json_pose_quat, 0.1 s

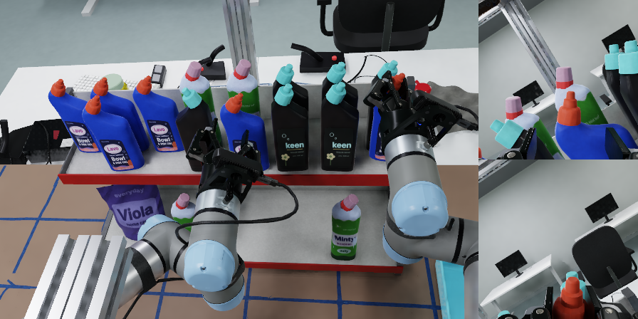R 731 -340 595, 100 0 0, 0 -85 -52, 32. L 644 -28 559, 100 0 0, 0 -86 -52, 63. Camera 13 -198 1196, 65 17 -74, 11 -99 -13
{"right": {"position": [0.731, -0.340, 0.595], "rotation": [0.191, -0.682, 0.191, -0.679], "gripper": 0.032}, "left": {"position": [0.644, -0.028, 0.559], "rotation": [0.192, -0.680, 0.189, -0.682], "gripper": 0.063}}

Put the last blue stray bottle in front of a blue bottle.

{"right": {"rotation": [0.191, -0.683, 0.190, -0.679], "gripper": 0.000}, "left": {"position": [0.688, -0.028, 0.558], "rotation": [0.192, -0.681, 0.189, -0.681]}}
